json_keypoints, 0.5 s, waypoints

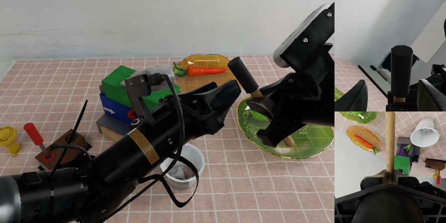R 289 -118 271, 70 39 -60, -65 70 -31, 13. L 282 -56 297, 59 -79 16, -69 -40 60, 42. Camera 13 19 529, 70 1 -71, -1 -100 -3
{"right": {"points": [205.5, -163.9, 343.0, 299.8, -129.1, 275.6, 278.5, -106.3, 265.5]}, "left": {"points": [211.1, 39.1, 278.3, 260.8, -68.1, 315.9, 303.7, -43.3, 278.4]}}

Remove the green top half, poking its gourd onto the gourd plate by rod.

{"right": {"points": [205.3, -163.5, 342.8, 295.9, -125.1, 273.4, 283.0, -111.1, 267.2]}, "left": {"points": [211.0, 36.6, 284.4, 259.4, -70.1, 324.8, 302.7, -46.6, 287.8]}}
